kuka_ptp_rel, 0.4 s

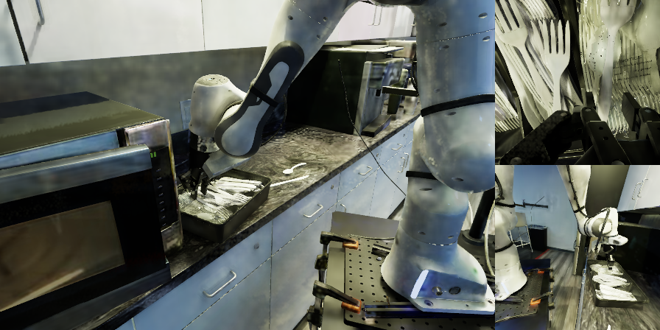R joints 0 13 -6 -135 -17 161 34, 575 -65 84, 24 -13 -96, 44 90 -1, 32. Camera 224 615 513, 26 -87 -41, -96 -28 -1

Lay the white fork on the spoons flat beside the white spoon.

PTP_REL {A1 -0.03, A2 1.69, A3 -0.14, A4 0.81, A5 -0.06, A6 0.91, A7 0.07}
GRIP(31.9)
